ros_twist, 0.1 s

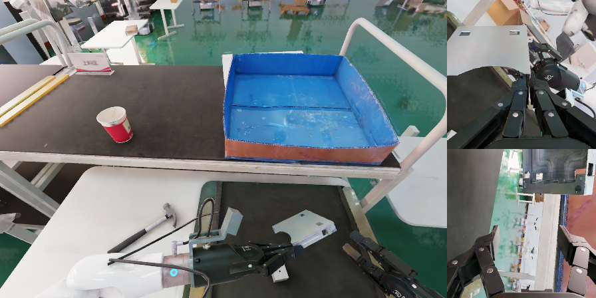R 409 -328 167, 85 51 -15, 10 12 99, 69. L 378 -174 215, 15 -98 -11, -65 -18 74, 2. Camera 242 -20 696, 69 2 -72, -1 -100 -3

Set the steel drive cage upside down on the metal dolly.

right_twist: {linear: {x: 0.000, y: 0.000, z: 0.000}, angular: {x: 0.00, y: 0.00, z: 0.00}}
right_gripper: {position: 0.070}
left_twist: {linear: {x: -0.053, y: 0.037, z: -0.058}, angular: {x: 0.28, y: -0.68, z: -0.12}}
left_gripper: {position: 0.000}
